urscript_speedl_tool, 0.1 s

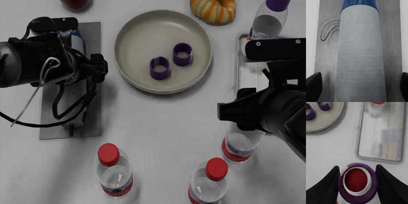R 156 485 245, 1 84 54, 100 -3 2, 40. L -165 653 400, -6 89 45, 100 2 9, 87. Camera 688, 0 89 45, 100 0 0

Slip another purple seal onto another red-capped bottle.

speedl(in_tool([-0.011, -0.007, 0.024, -0.03, -0.03, -0.02]), a=5) # right
rq_move(166) # right
speedl(in_tool([0.000, 0.000, 0.000, 0.00, 0.00, 0.00]), a=5) # left
rq_move(31) # left
